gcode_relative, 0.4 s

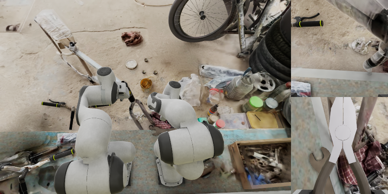R 296 -140 323, -14 12 -98, 95 -27 -17, 52. L 324 181 453, -2 -2 -100, 4 -100 2, 78. Camera -175 16 1390, 48 -3 -88, -3 -100 2

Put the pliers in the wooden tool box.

T1 G91 G1 X6.9 Y-37.9 Z31.3 A-1.1 B2.7 C-7.3 S12.2
